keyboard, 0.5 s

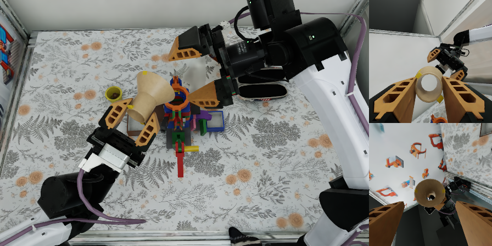R -4 450 297, -94 31 -16, 34 89 -31, 92. L -84 460 236, 53 -53 66, 84 29 -45, 40. Camera 845, -1 91 42, 100 1 0

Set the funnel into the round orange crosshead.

R> a8 f2 s1 i1 L> r1 s2 x12
